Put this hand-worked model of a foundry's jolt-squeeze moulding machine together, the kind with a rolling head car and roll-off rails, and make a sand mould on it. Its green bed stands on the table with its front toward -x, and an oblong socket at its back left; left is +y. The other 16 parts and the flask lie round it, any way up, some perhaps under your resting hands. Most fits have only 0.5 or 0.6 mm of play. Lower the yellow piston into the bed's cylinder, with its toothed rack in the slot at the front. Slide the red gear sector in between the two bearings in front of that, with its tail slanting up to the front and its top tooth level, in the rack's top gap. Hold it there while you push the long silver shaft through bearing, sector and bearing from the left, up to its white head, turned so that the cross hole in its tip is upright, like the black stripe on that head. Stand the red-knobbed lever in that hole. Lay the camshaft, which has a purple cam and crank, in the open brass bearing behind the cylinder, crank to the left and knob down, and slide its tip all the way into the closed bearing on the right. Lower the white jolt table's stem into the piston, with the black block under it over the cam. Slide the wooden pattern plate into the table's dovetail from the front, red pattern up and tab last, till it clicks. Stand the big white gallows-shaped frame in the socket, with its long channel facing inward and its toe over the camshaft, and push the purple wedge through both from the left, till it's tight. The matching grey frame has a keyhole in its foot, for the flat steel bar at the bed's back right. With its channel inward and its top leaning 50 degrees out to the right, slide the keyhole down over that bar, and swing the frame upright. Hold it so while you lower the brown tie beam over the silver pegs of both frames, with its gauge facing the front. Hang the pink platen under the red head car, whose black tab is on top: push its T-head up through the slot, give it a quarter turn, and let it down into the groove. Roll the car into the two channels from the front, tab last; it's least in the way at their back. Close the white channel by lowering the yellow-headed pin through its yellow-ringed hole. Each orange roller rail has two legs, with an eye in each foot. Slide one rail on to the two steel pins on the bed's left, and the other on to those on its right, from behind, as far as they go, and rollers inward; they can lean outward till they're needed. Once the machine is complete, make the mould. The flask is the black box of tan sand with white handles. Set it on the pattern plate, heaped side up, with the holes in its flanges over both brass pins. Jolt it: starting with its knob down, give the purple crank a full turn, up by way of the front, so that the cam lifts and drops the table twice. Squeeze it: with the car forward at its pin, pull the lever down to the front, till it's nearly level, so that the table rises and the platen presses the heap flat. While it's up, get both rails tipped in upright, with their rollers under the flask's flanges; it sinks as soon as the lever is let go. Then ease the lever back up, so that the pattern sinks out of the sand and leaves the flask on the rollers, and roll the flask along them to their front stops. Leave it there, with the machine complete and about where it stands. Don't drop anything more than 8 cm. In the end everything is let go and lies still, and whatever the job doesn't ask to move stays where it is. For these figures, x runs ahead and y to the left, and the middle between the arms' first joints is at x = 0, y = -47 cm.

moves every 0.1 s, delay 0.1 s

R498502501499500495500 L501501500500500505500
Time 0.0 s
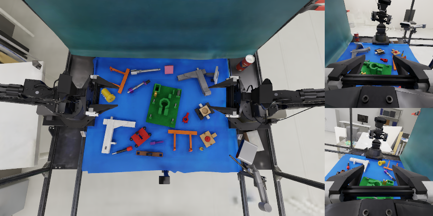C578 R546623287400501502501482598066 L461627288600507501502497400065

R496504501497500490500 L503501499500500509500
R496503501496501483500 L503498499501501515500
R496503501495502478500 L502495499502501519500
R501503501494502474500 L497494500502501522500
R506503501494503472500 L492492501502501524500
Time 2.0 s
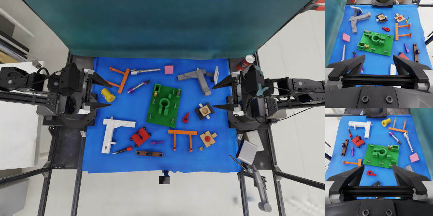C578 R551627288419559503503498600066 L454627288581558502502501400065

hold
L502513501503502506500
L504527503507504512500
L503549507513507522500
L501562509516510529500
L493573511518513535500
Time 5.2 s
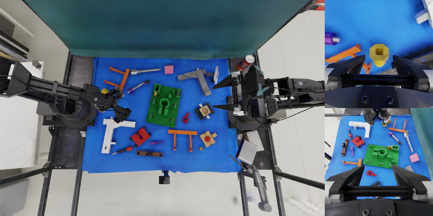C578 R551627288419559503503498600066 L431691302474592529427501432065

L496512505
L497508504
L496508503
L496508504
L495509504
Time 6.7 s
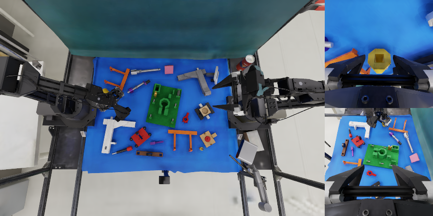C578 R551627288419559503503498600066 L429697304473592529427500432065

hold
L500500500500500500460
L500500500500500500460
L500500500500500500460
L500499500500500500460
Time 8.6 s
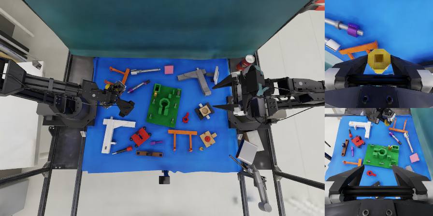C578 R551627288419559503503498600066 L444686311495593537440527425049

L573475517505492463490
L575471515503493462490
L575467510499495462490
L575463507497497462490
L574459500493499462490
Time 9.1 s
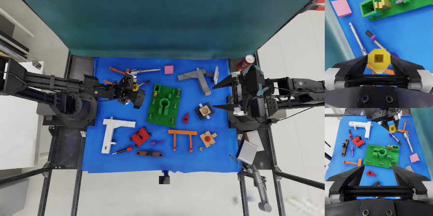C578 R551627288419559503503498600066 L470677316535584542470552420049

L573456495490501462490
L569452486485504463490
L566451480482507465490
L559453470475511469490
L553457463472515473490
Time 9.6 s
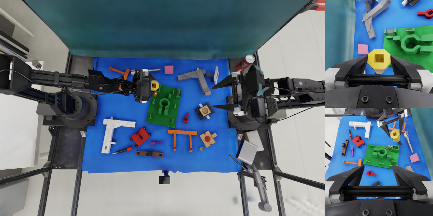C578 R551627288419559503503498600066 L497662312575562524496541409050

L535468472480512483490
L520493468479514494490
L511515461474516501490
L508520471482512501490
L506516487492506499490
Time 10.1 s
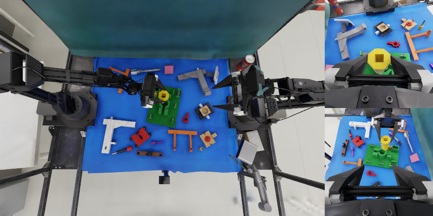C578 R551627288419559503503498600066 L507661297584553487483504402050

L506508497498501497490
L504503500498500497490
L503499500
L503496500
L503494499
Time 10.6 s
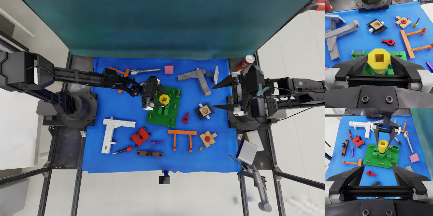C578 R551627288419559503503498600066 L508667295584552482480500402050

L503494499
L503493500
L503494500
L503494499
L503495500
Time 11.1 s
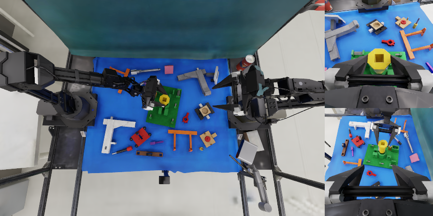C578 R551627288419559503503498600066 L508666295584552482479499402050

L502495500
L502496499
L502496500
L502496500
L501497501
L501497500
L501497500
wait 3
L501499501500499499490
L502499501501498499490
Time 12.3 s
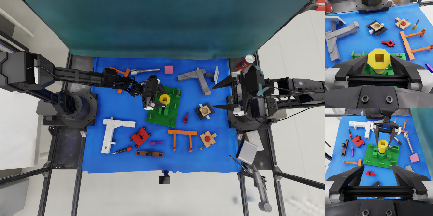C578 R551627288419559503503498600066 L509666295584551482480499402050

hold
hold
L500502497
L500505497
L499506497
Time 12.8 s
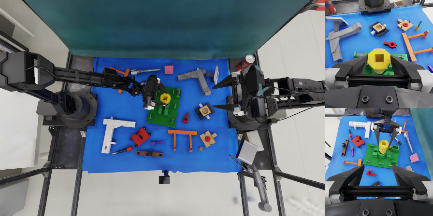C578 R551627288419559503503498600066 L510665296585550484482501402050

L499508498
L499511497
L498513497
L497514497
L497513497
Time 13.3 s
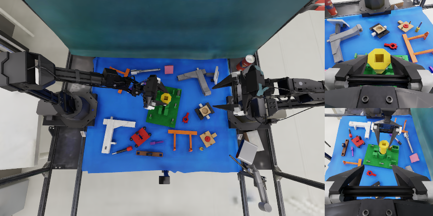C578 R551627288419559503503498600066 L510665296586548485482502402050

L497513497499501503490
L496513497499501503490
L496512497
L496512497
L497509498
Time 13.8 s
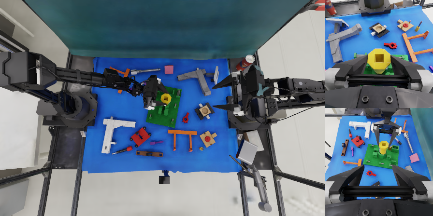C578 R551627288419559503503498600066 L510667296586549484481501402050

L498506498
L498504498
L498505498
L498504498
L499504500
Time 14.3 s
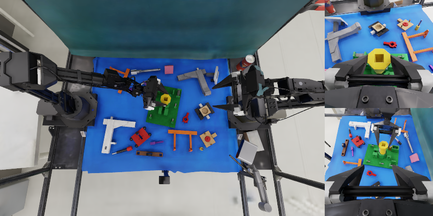C578 R551627288419559503503498600066 L510667296586549484481501402050

L499503500
L499503499
L499503500
L499503499
L500502499
L499503499
L499503499
L499503500
L499503500
L500502499
L499503500
L499500500
L499497500
L499494499
L500491500
L502489501
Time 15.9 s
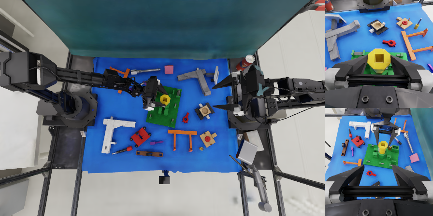C578 R551627288419559503503498600066 L509668295584551483481499402050

L502490501
L502490501
L503490501
L503490502
L503490501
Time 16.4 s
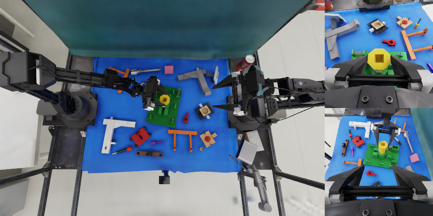C578 R551627288419559503503498600066 L509668295584552483481499402050

L503490501
L503490501
L503492501
L503494502
L503494502
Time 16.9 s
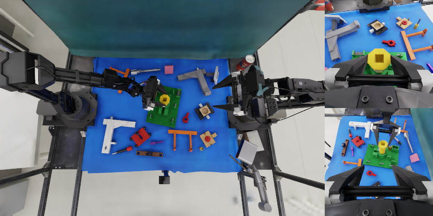C578 R551627288419559503503498600066 L509666295584551483481500402050

L502497501
L501498501
hold
hold
R495508499497500496500
R490515500494501493500
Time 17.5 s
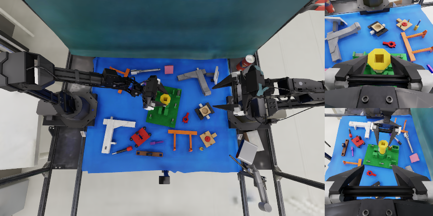C578 R551628287420560502502499600066 L509665295585550484481500402050

R483526501489502488500
R478531501485504486500
R475537503482506485500
R473538504480506486500
R473537508478508488500
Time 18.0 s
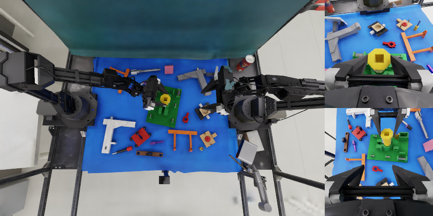C578 R543641288433574493508517598066 L509665295585550484481500402050

R473536511478510490500
R473535515477512492500
R474535517477512493500
R478530519480512495500
R481524517483512497500
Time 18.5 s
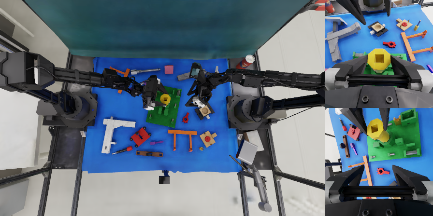C578 R531660294443579477528545584066 L509665295585550484481500402050

R486516513488509499500
R490511510491506500500
R494502505496503501500
R497496502
R499494499
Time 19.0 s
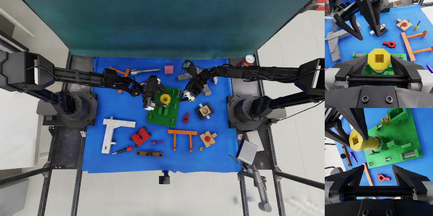C578 R527669300443577472540556573066 L509665295585550484481500402050

R499493499
R500494499
R500494499
R500494499
R500495499
R500496499
R500498500
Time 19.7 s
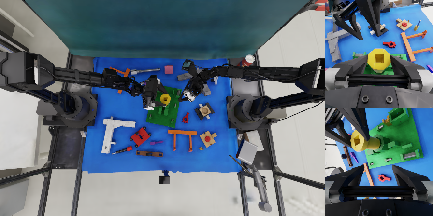C578 R527667300442577471539556573066 L510665295585550484481500402050

hold
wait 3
L499501500500500502490
L499503499500500505490
L500502500501500504490
hold
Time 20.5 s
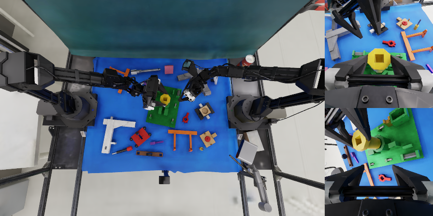C578 R527667300442577471539557573066 L509666296583553484482499402050

L500502499
L500503499
L500505499
L500506499
L499509499
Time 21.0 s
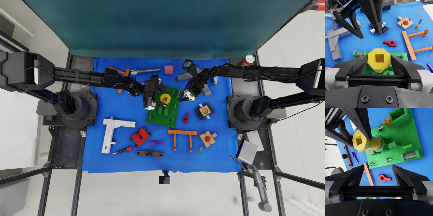C578 R527667300442576471539557573066 L510665296584553484481500402050

L498511498
L498513497
L497513497
L497512497
L497511498
